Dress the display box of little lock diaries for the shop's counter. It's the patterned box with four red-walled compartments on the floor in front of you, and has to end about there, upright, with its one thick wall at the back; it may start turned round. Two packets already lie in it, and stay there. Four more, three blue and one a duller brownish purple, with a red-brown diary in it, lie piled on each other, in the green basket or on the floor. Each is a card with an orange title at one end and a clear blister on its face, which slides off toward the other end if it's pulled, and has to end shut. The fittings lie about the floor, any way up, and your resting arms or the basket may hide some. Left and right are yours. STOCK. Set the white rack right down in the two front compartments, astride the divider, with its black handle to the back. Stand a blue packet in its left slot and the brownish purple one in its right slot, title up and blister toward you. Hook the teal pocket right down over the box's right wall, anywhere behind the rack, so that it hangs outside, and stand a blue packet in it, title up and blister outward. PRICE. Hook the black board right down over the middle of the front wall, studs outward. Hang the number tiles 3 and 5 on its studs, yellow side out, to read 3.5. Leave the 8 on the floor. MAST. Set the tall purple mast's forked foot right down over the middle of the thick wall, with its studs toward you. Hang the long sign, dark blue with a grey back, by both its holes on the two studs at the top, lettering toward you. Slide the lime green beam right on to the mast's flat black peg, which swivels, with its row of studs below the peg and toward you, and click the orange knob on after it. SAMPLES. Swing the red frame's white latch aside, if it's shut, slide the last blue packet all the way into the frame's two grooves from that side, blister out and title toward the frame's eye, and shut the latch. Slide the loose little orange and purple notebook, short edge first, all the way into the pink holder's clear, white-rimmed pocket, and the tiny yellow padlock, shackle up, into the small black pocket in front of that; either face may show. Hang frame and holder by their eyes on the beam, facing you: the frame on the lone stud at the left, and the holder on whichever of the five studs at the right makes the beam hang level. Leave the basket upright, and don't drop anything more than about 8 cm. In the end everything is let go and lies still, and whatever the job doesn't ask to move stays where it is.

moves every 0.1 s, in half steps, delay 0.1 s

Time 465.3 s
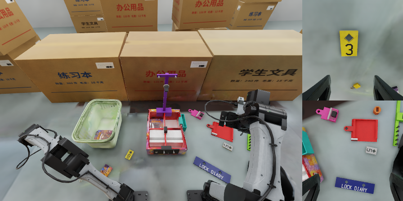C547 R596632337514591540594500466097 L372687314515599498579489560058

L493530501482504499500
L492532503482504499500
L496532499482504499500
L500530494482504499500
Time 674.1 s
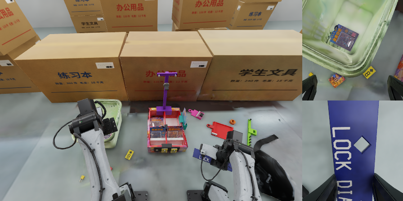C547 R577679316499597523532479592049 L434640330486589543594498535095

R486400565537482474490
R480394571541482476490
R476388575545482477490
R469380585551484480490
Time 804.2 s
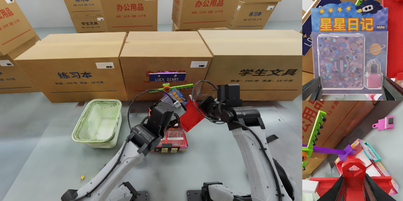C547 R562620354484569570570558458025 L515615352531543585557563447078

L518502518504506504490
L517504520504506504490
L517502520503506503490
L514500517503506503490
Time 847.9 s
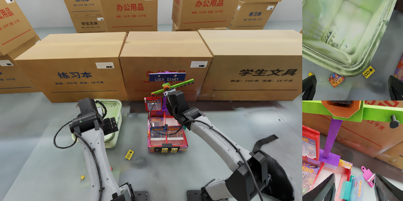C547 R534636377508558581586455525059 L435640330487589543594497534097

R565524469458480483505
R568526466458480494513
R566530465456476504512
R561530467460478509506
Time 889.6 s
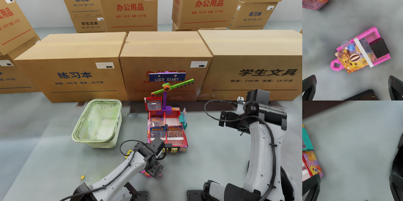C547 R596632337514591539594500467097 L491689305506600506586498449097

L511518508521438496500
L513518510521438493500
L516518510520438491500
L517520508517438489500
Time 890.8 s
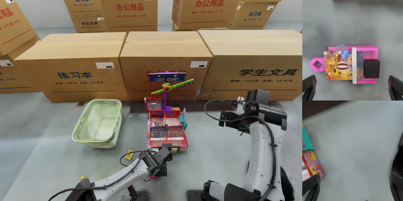C547 R596632337514591539594500467097 L495695303507598519600494493097

L494516506506496506500
L494514506507498504500
L493514504506498506500
L493514504506498506500
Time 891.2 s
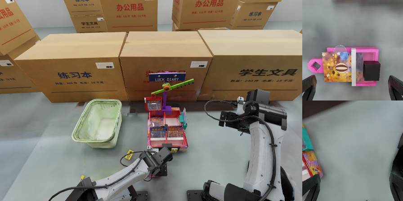C547 R596632337514591539594500467097 L496696303507598520600494493097

L493512504506498506500
L493510504504498504500
L494506503
L497502503
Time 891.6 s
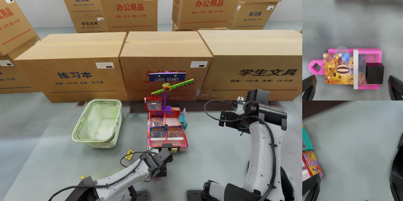C547 R596632337514591539594500467097 L495697303505597522600496494097

hold
hold
hold
hold
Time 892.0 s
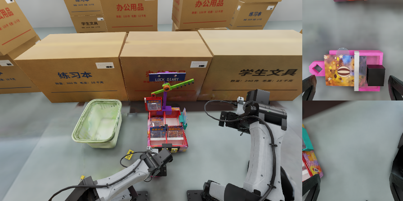C547 R596632337514591539594500467097 L495697304505597523600497494097

L503508500
L506516503500500497500
L506516503
L506516503
L507514504
L506514503
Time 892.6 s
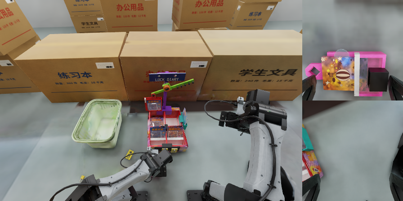C547 R596632337514591539594500467097 L495700304505597523600496494097

L504514501
L503514500500500500500
L501516499
L501512499
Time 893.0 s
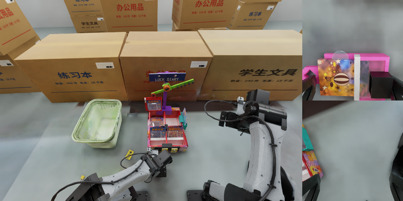C547 R596632337514591539594500467097 L495703303504597522600497494097

L503506500
L504500501
L504500501
hold
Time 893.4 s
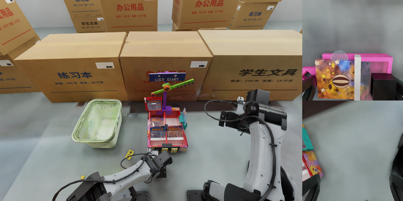C547 R596632337514591539594500467097 L495703303504597522600497494097

L501500501499500499470
L501500501499500499470
L503500500499500499484
hold
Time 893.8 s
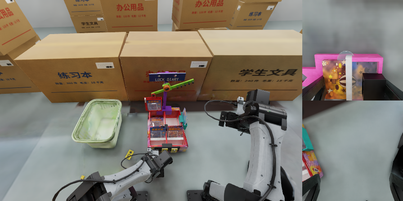C547 R596632337514591539594500467097 L495703304505597523600496494069

hold
hold
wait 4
L493500490496500504515
L484502484493500507515
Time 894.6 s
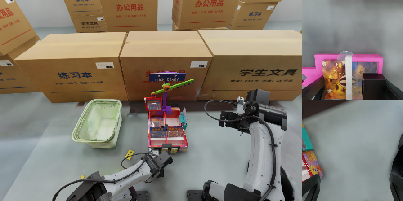C547 R596632337514591539594500467097 L495703304505597523600496494075

L483486486493500507508
L484468490494500506500
L493452496
L504438507503500497500
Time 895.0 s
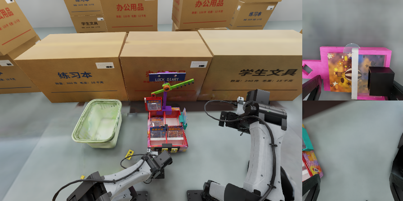C547 R596632337514591539594500467097 L493701302502598519600499494083

L507438510507500496500
L506444508507500496500
L501458507506500497500
L501468507506498497500
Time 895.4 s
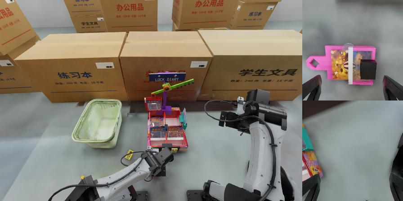C547 R596632337514591539594500467097 L495694303504598520600497494083

L500478506
L501480507506500497500
L503482508507500496500
L507480510507500496500
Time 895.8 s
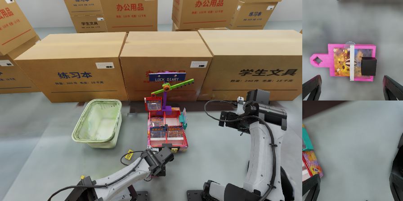C547 R596632337514591539594500467097 L494693302503598519600498494083

L507482510507500496500
L506482511507500496500
L506484511507498496500
L504484510507500496500
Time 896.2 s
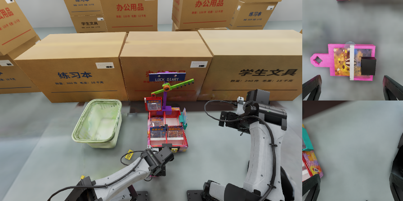C547 R596632337514591539594500467097 L495693302503598519600498494083

L506486508507500496500
L501490507
L500496506
L499498504
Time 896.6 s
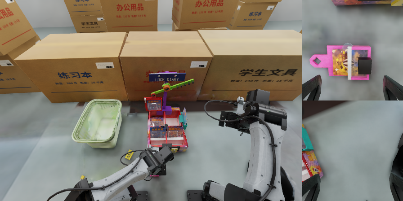C547 R596632337514591539594500467097 L495691303505598521600496494083

hold
hold
hold
hold
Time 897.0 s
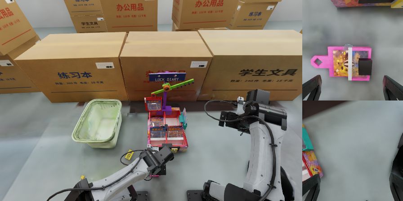C547 R596632337514591539594500467097 L495691304505597522600496494083

hold
L463466503499500504500
L428432504500500508500
L400404502499500513494
L388400490496506518494
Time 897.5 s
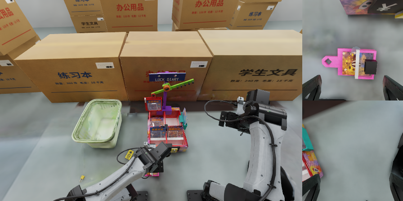C547 R596632337514591539594500467097 L488681306504596526600496499081

L387410486492508523492
L388418487490508524495
L393420492492508523491
L395422495492508523493
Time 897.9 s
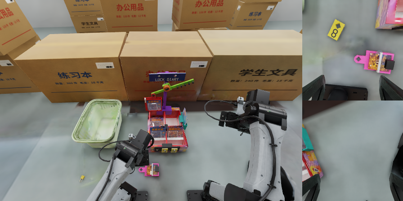C547 R596632337514591539594500467097 L470664308495596527600504505070

L393428495492510523489
L390434497489512523492
L400454496486518520487
L412472500483524517490
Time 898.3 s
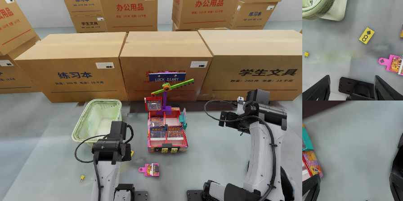C547 R596632337514591539594500467097 L450650307482595526598515512055

L424484503483528514495
L451490507487526507500
L451498507490528504489
L442510504490528501489
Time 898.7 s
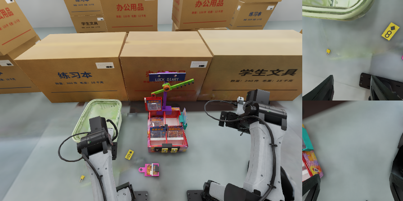C547 R596632337514591539594500467097 L439648306477596517597522504045

L425514499492526503493
L443512509494526503500
L448524510496530499500
L445536507497532494500
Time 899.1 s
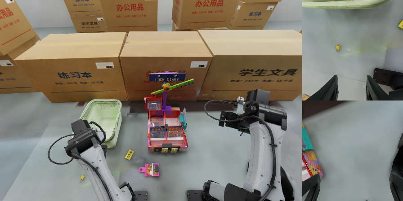C547 R596632337514591539594500467097 L428649303476596511597525497039

L434550499494530492500
L451548504497528492500
L458554509501530490500
L456558504507530487500
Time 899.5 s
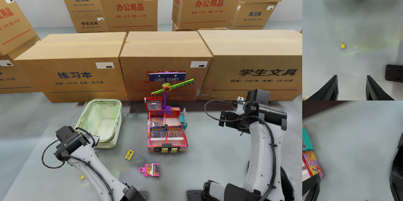C547 R596632337514591539594500467097 L419655299480598507597521488039

L448568496507528484500
L460558506507524487500
L465560507511526486500
L465564501514524483500
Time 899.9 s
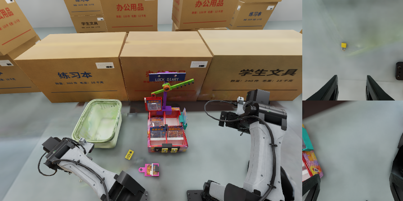C547 R596632337514591539594500467097 L411664296486599507597515481039

L459576490516522479500
L470564499514520480500
L473562501520520480500
L470562501524518482500
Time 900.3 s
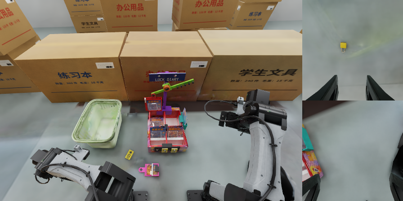C547 R596632337514591539594500467097 L405673292496600509597506476039

L470568496527514479500
L475562500524514482500
L482550510527514484500
L486540514528512489500
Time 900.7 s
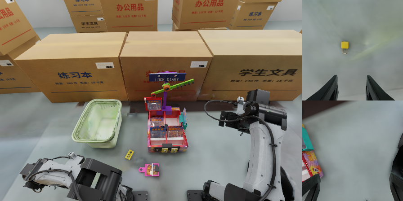C547 R596632337514591539594500467097 L399683288505599514596499473039

L486532514528508489500
L484526516525506491500
L487520518524504493500
L487516518523504494500
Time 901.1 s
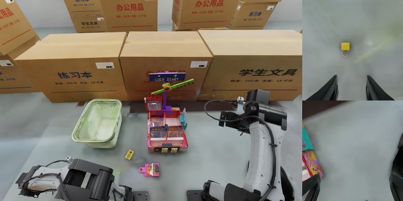C547 R596632337514591539594500467097 L397687286510597520596496471039

L489514517523504494500
L489514517523502494500
L490516516521502493500
L494512517520502494500
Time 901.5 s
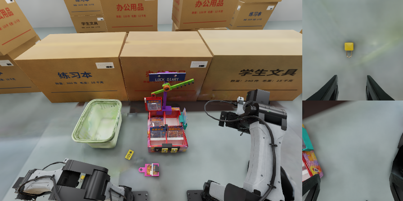C547 R596632337514591539594500467097 L395689286512596524596496471039

L497508520518502496500
L501504521516502496500
L503502520516500496500
L503502520516500496500
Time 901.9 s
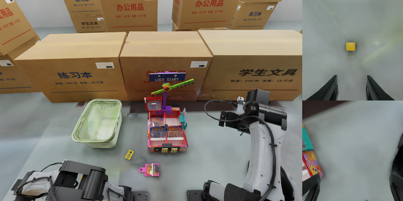C547 R596632337514591539594500467097 L394690286512596525595496470039

L504504518514500494500
L504504516513500496500
L503502511510500496500
L503500508507500499500
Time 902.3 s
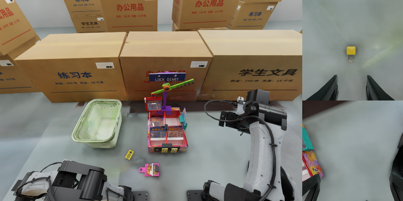C547 R596632337514591539594500467097 L394690288513594530595496470039

L501500504
hold
hold
hold
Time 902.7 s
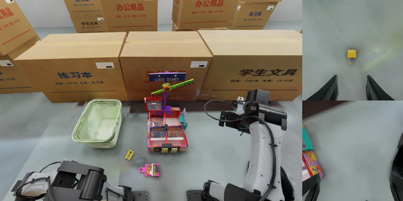C547 R596632337514591539594500467097 L394690289514594532595497470039

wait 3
L499524504499500501494
L494540508497502503494
L494548511
L497548511
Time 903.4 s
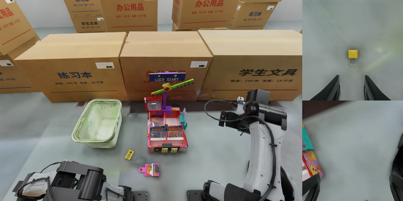C547 R596632337514591539594500467097 L394694289513594532595497469033

L499542513
L503536511
L504532510
L504528510499500499500
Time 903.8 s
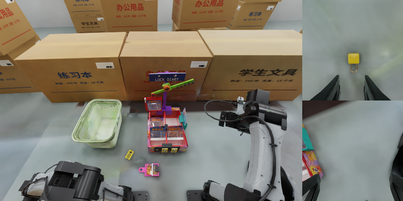C547 R596632337514591539594500467097 L394699290513594532595498469033

L506526508
L506526508
L510526510
L510522510497500497500
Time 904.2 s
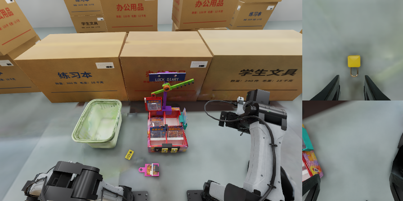C547 R596632337514591539594500467097 L394702290513594532595498468033

L508516508
L507510507
L507508504
L507508504
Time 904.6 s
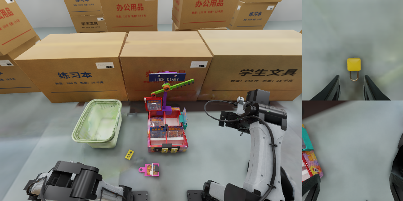C547 R596632337514591539594500467097 L394703291513594532595498468033

L510508504
L508508503
L506506500
hold
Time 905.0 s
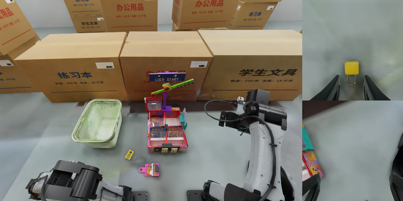C547 R596632337514591539594500467097 L395704292514594532595497468033

hold
hold
L513500496499500493467
L525498497499500487467
